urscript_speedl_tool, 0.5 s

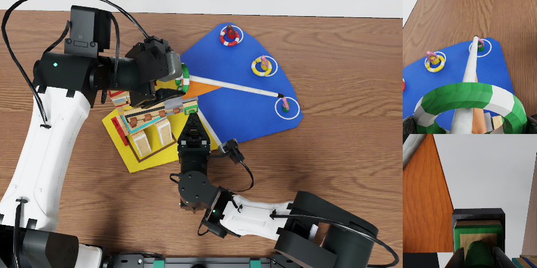R 4 694 298, -2 -1 100, 1 100 1, 18. L -30 581 336, 81 52 25, 16 21 -97, 60. Camera 893, 3 93 36, 100 -3 0

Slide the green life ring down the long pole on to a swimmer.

speedl(in_tool([0.000, 0.000, 0.000, 0.00, 0.00, 0.00]), a=5) # right
rq_move(215) # right
speedl(in_tool([0.005, -0.002, -0.014, 0.07, -0.05, 0.01]), a=5) # left
rq_move(205) # left
